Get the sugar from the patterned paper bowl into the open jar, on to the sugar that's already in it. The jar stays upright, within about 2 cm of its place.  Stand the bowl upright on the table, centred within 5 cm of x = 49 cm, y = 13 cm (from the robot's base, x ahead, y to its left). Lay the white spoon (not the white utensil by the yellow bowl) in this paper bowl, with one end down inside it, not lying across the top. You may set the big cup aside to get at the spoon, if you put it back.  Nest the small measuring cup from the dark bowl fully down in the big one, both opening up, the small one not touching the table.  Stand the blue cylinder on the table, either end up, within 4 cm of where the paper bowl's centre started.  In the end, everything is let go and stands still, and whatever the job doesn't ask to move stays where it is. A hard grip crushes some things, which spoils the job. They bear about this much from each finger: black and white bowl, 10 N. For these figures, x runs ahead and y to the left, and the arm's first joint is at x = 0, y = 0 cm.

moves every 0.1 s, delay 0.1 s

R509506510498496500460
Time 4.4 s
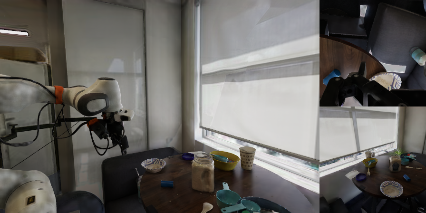C505 R451565434504595531434480572087e363508330

R517513521496493499460
R521515526495491499463
R527517533494489499473
R531516537493488499484
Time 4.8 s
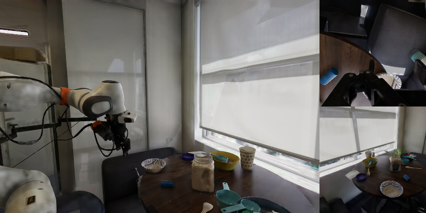C505 R454568438503596529431482570058e367505334

R534516540492487499494
R528511533494489499500
R528512534494489499500
R529513536494488499500
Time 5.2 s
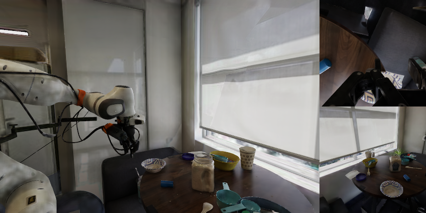C505 R461574446501597523424486563047e379497344

R532514539493487498500
R526511533495489498500
R528512535495489499500
R530513536494488498500
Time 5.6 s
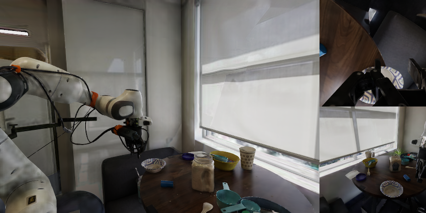C505 R467579454500599517418490556047e390492354

R533514539494487498500
R527511533495489498500
R528513535495489499500
R530514536495488499500
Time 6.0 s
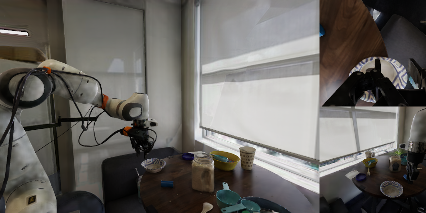C505 R474584462499599511412494548047e401491365

R531514538494488498500
R527511533495490499500
R524510530495491499500
R521508526496491499500
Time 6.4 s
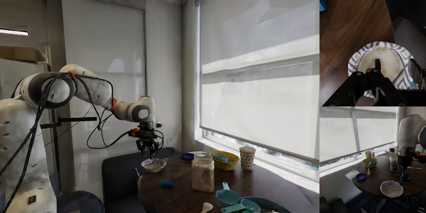C505 R481589471499600507408497539047e411492374

R519505522496492499500
R516503519496493500500
R514502516496494500500
R512500514496494500500
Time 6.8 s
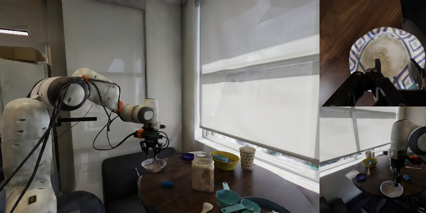C505 R486592477500600504406498534047e417494380

R510500512497495500500
R509499511497495499500
R509499510497496499500
R509499510497496499500
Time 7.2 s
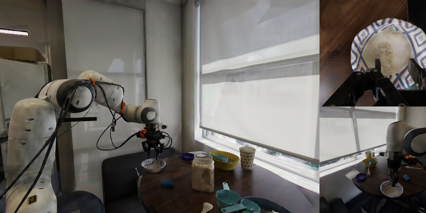C505 R488594480500600502405499531047e421496384

R507498508498496500500
R505498506498497500500
R504497503498497500500
R503496502
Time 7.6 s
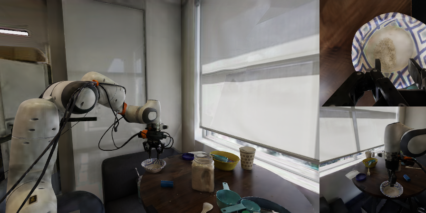C505 R489595481500600501404499529047e422497386

R503495502
R503495502
R502496502
R502498502
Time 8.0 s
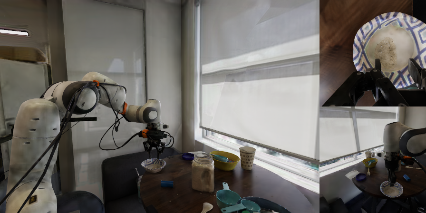C505 R490594481500600500404500527047e423497386

R501499501
hold
hold
hold
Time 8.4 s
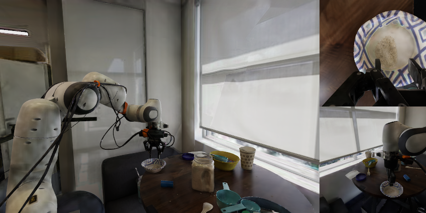C505 R490593482500600500404500527047e423498387

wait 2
R500507498500503500500
R501515497500505500500
R503527495500505500500
R505537493501505499500
R505540494501504499500
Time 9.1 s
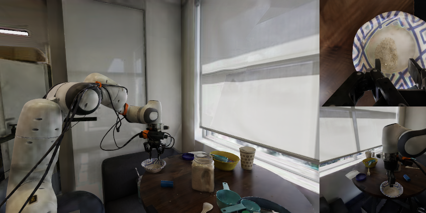C505 R490597482499600499404499528047e424498388

R504538495502503498500
R503530496502503498500
R502523497502503498500
R502515497502504498500
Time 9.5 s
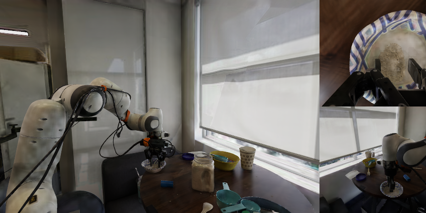C505 R491607481498600498404499528047e427500390

R502511497502504498500
R502507497502504498500
R502505496502503498500
R502504496502503498500
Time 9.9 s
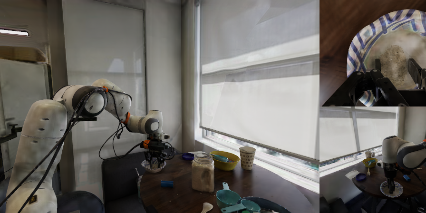C505 R491610481498600499404499528047e427500391

R502504496502503498500
R502504496502503498500
R502504496502503498500
R501504496501503498478
R501504495501502499478
R500504495500501500481
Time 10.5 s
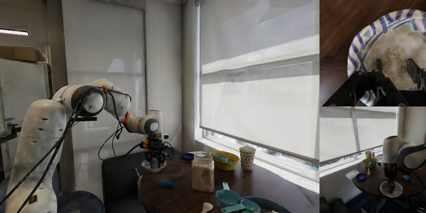C505 R491610481500600500405500530039e427500390

R500506495499501500491
R500505495499501501491
R500505495499500501491
R500491495
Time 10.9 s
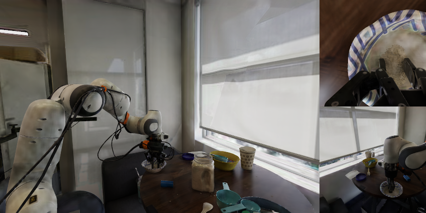C505 R491609481501600501405501531034e426499389

R500476496
R503454493
R504433492
R517425484
R528426476
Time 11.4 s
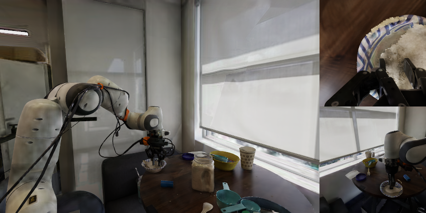C505 R493601479502600500405502532034e425498387

R534442472500498503490
R534456472500498503490
R531466476500497504490
R518476487500497504490
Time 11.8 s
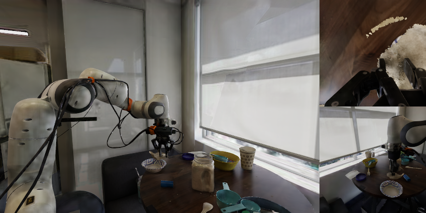C505 R505585469504600500406504534034e423496382

R517476489500496505490
R519475488501496505490
R525472484501496504490
R521476489501497504490
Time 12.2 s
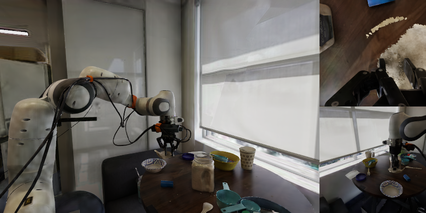C505 R512581462504600499406504533034e424496381

R523476489501497504490
R524477489501497505490
R528475486501497505490
R522479491501497505490
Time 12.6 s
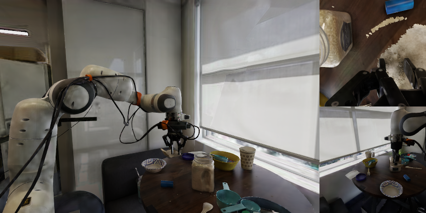C505 R521576455504600499406504534034e426496380

R524479490502496505490
R525478489502496504490
R529476486502496504490
R522478491502496504490
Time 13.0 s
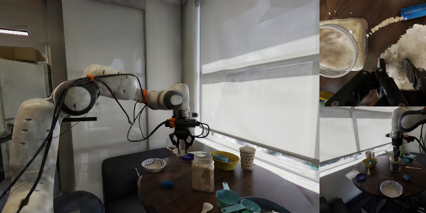C505 R529572448504600498406504534034e429498380

R524478491502497504490
R525479491502496505490
R526479490502496505490
R524481492502496504490
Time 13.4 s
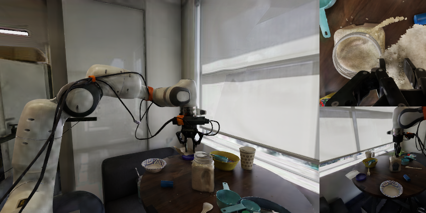C505 R538568441504600498406504534034e433499380

R521486494502496504490
R517490498502496504490
R513493500502496504490
R510494502502496504490
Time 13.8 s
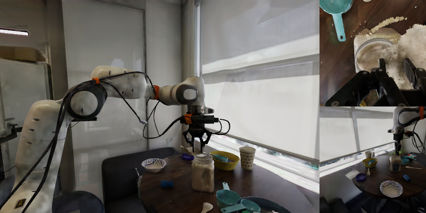C505 R545567436504600498406504534034e437501380

R508494503502496504490
R506493504503497504490
R505492504503497504490
R505492504503496504490
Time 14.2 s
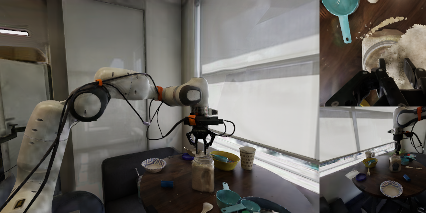C505 R548568434503600498406504534034e439502381

R505492504502496504490
R503492506502496504490
R500491508502496504490
R499491509503496503490
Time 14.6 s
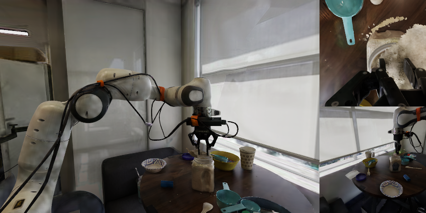C505 R550568432503600498406503534034e440503381

R498490509503496503490
R497490509503497503490
R497490509503497503490
R499491508502497503490
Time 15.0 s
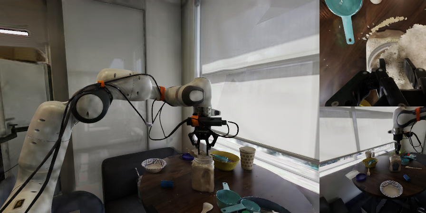C505 R550568433502600498406502533034e441503381

R501492506
R502495504
R502498502
hold
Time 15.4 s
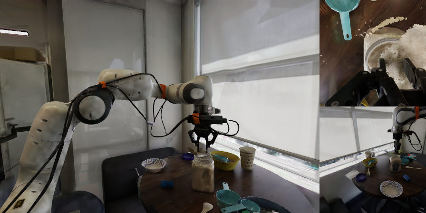C505 R550566434500600500405500531034e442504382

hold
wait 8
R500508501
R502517502
R502525502
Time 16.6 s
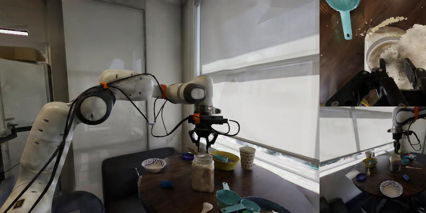C505 R550566435499600500405499530034e443505382

R503532502
R503530503
R502526502
R502519502
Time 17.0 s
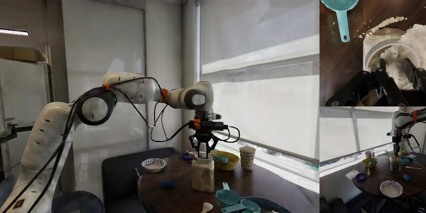C505 R550574435498600499405498530034e444505383

R501514501
R502509501
R502507501
R501505501501501497514
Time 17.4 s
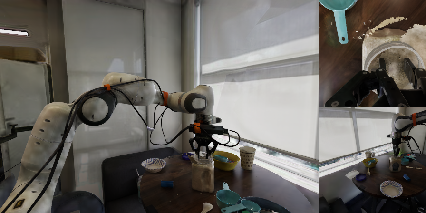C505 R550577435498600499405498530034e444505383

R501504501501501497508
R501504501501501498507
R500503500
R499484500
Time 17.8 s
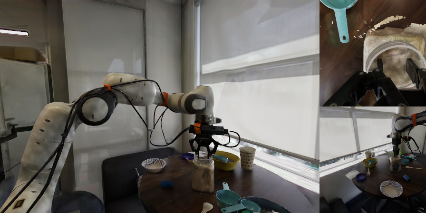C505 R551578435499600500405499530041e444505382

R498464500
R489449507500501499467
R480441514500502500467
R471461522499503501470
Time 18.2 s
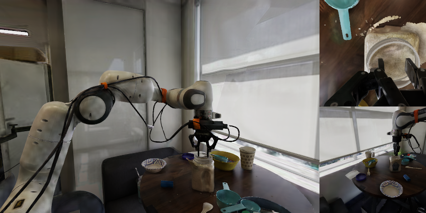C505 R550569435501600501405501530033e442504382

R465485528499503501481
R463506530498503501491
R469514522498502502500
R470519520498502501500
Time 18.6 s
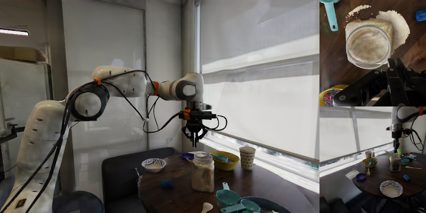C505 R540563444500600502405500532008e437502382

R471519519498503500500
R467520521499503499500
R472516517
R470516517
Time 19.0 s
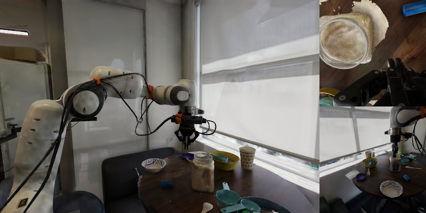C505 R532569450499600501406498534008e434500382

R469517518499502498500
R467519520498503498500
R473516516498502498500
R472517517498502498500
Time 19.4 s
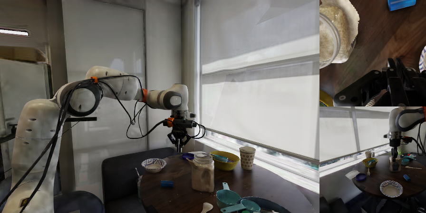C505 R523574457499600501406498535008e430498382

R472518517498502498500
R470520520498503498500
R475516516498502498500
R475516517498502498500
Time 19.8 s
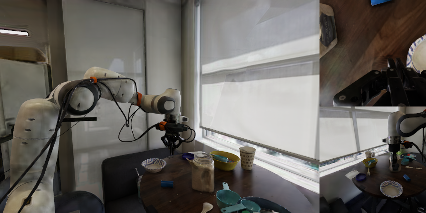C505 R514580463498600501407498536008e427497382

R474517517498502498500
R472518519498502497500
R477515516498502497500
R479514514499502497500
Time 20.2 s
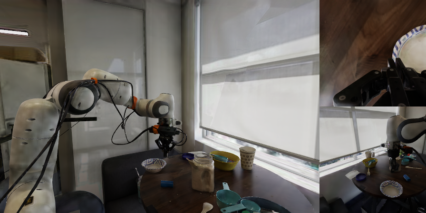C505 R505586470498600501407498538008e425497383

R483511512499502498500
R485509510499501498500
R488508509
R490506508
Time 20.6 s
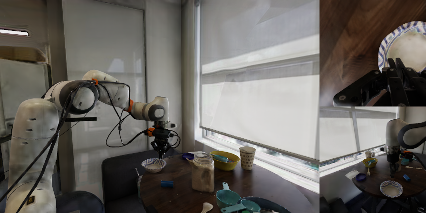C505 R499590474498600501408498538008e424497384

R492505507498501498500
R493504506498501498500
R494503506499501497500
R495504506499501497500
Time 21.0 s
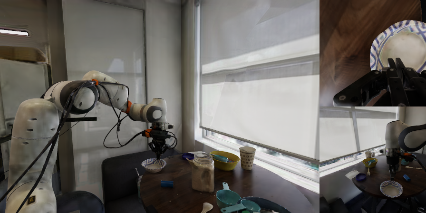C505 R496592476498600501408498539008e424497385

R496504505498501497500
R497502504498501498500
R499501503
R501500502
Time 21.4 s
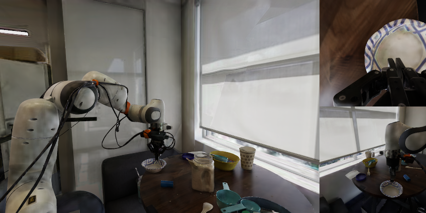C505 R494594477498600501408498539008e423497385

R502500501
R502500501
R502500501
R502500502
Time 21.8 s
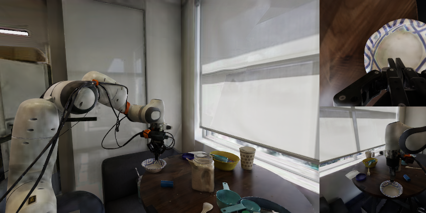C505 R494594477499600501408499540008e423497385

R502500502
R502500502
R502500501
R503500501
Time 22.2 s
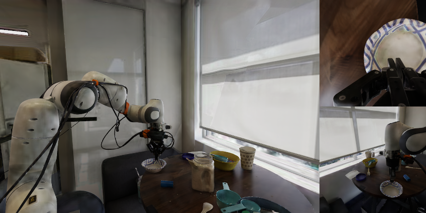C505 R494594477500600500408500540008e423497385

R503500501
R502500501
R502500501
R501500502
R501500502
hold
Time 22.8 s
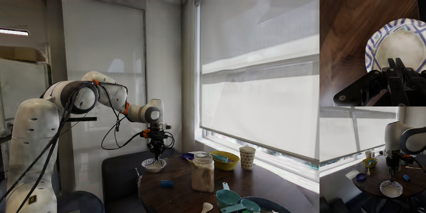C505 R494594477500600500408500540008e423497385

hold
hold
hold
hold
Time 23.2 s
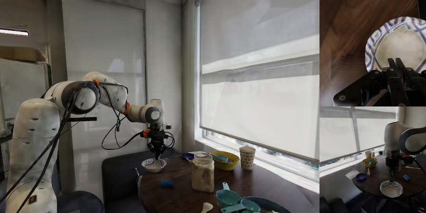C505 R494594478500600500408500540008e424497386

hold
R501507500
R502515500
R502529500
R502541500
R505537496
R509527492
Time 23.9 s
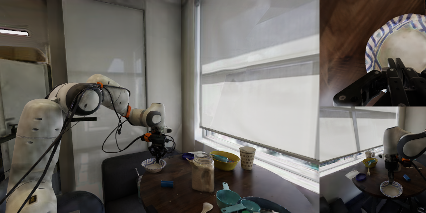C505 R495601478500600500408500540008e426499388

R515513487
R520504485
R527500481
R533499479
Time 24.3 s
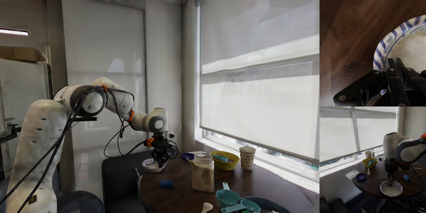C505 R500606476500600499409500541008e428500389

R538499477
R538500479
R534501482
R522501489
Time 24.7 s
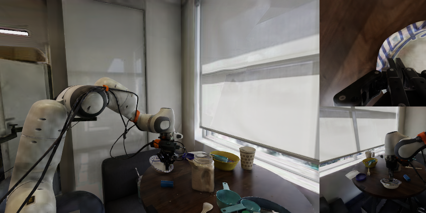C505 R510606469501600499409501541008e431501388

R517501492
R514500493
R514500492
R514500491
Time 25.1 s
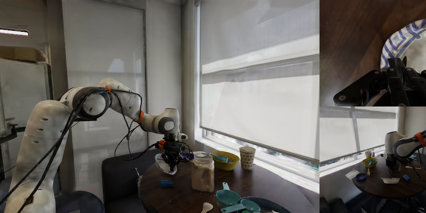C505 R516606467501600499409501541008e433502388

R512500491
R510500492
R509500493
R508500493
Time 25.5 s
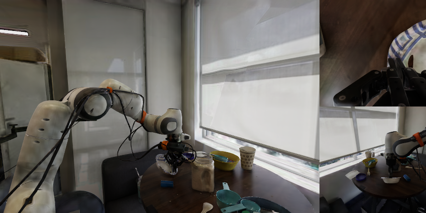C505 R520606465502600500409502541008e435502389

R507499493
R504499494
R502499495
R500499496
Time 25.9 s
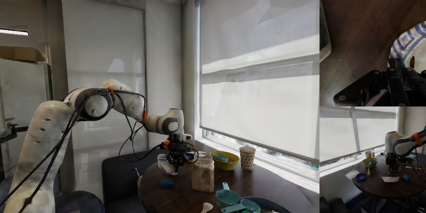C505 R522606464502600500409502541008e435503389

R500500496
R499500497
hold
R498500501
